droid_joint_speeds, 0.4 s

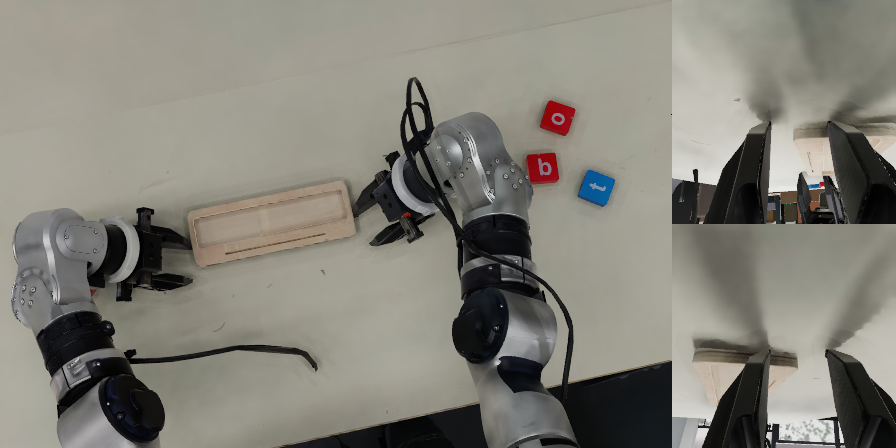R joints -70 -13 -50 70 91 34 -93, 343 -88 13, -10 51 -85, -96 -27 -5, 32. L joints -67 17 46 70 -99 31 92, 345 115 12, -4 -54 -84, 98 -18 7, 32. Camera 108 0 1013, 24 -5 -97, -21 -98 0

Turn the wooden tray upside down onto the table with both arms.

[0.02, -0.11, 0.04, 0.06, 0.00, 0.34, 0.07, 0.62, 0.10, 0.08, 0.00, -0.03, -0.13, 0.25, -0.04, 0.62]
